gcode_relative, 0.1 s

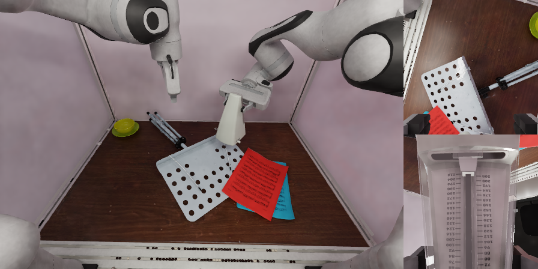R 480 -119 323, -74 58 -34, -62 -79 -1, 61. L 436 106 397, 0 -1 -100, 96 27 0, 77. Camera -87 4 652, 77 0 -64, 1 -100 1

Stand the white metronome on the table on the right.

T1 G91 G1 X2.8 Y-22.7 Z-1.0 A-0.1 B0.1 C7.2 S51.0
T2 G91 G1 X0.0 Y1.0 Z-0.4 A0.1 B0.1 C0.2 S77.4
